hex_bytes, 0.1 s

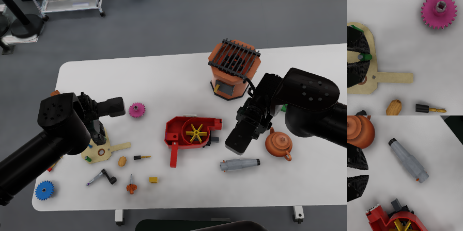R 157 761 286, 1 100 3, -82 -1 57, 10. L -322 830 311, -1 100 0, 22 0 -98, 13. Camera 854, -8 90 42, 100 9 0

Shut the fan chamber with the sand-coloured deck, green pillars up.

800800800800800800E4A7FD7F071880E800800FFF
